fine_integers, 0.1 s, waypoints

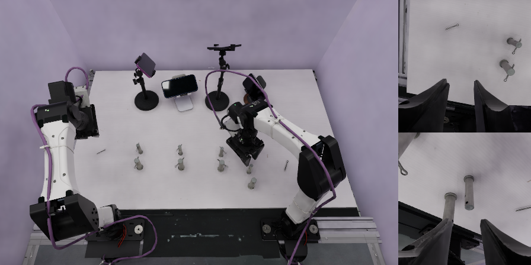R 228 -171 102, -2 -1 -100, 63 -77 0, 34. L 266 372 222, 49 10 -87, 21 -98 0, 30. Camera -183 13 960, 52 0 -85, 0 -100 0
22843,-17147,10186,29564,10557,-273,3430,26610,37155,22192,-29677,-3091,-7894,3029

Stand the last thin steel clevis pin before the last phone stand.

22489,-17979,10289,29450,10853,-168,3502,26610,37131,22171,-29610,-3176,-7882,3034
